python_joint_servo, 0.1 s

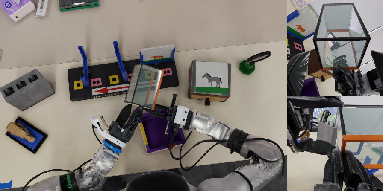R joints -40 -67 65 -15 49 -33 12, 261 -11 167, 35 93 9, 91 -36 19, 3. L joints -23 55 -63 -47 -89 -38 19, 261 22 184, 81 -58 8, -32 -34 88, 80. Camera 70 17 958, 28 -3 -96, -11 -99 0
right.servo_j([-0.704, -1.172, 1.130, -0.258, 0.848, -0.570, 0.218])
right.gripper.move(0.003)
left.servo_j([-0.399, 0.962, -1.098, -0.817, -1.550, -0.660, 0.329])
left.gripper.move(0.080)

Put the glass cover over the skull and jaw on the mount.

right.gripper.move(0.000)
left.servo_j([-0.475, 0.902, -1.090, -0.759, -1.586, -0.640, 0.357])
left.gripper.move(0.081)
